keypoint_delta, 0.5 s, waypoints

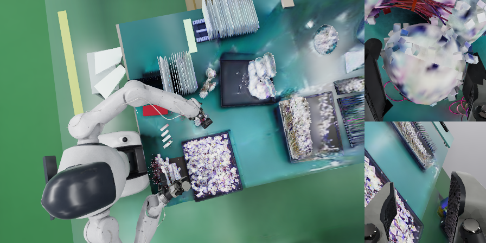R 27 1160 -200, 80 -12 59, 27 -80 -53, 39. L 98 1327 194, 23 97 -4, -74 15 -65, 57. Camera 1373, 0 99 12, 100 0 0

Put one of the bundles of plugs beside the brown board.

R500500500499504502501497498 L494447505505499505494501496
